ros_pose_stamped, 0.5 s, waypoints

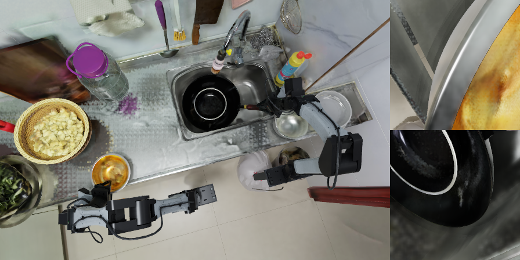R 321 -175 95, 34 48 -81, -66 -49 -57, 18. L 130 576 50, 49 -19 -85, 80 -28 52, 63. Camera 56 207 1085, 23 -6 -97, -25 -97 0
right_pose: {position: {x: 0.3210, y: -0.1749, z: 0.0954}, orientation: {x: -0.861, y: 0.405, z: -0.056, w: 0.304}}
right_gripper: {position: 0.0175}
left_pose: {position: {x: 0.1304, y: 0.5764, z: 0.0500}, orientation: {x: 0.787, y: 0.553, z: 0.150, w: 0.228}}
left_gripper: {position: 0.0634}

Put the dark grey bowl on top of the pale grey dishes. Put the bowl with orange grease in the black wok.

right_pose: {position: {x: 0.3904, y: -0.0531, z: -0.0292}, orientation: {x: -0.909, y: 0.360, z: -0.114, w: 0.177}}
right_gripper: {position: 0.0165}
left_gripper: {position: 0.0642}
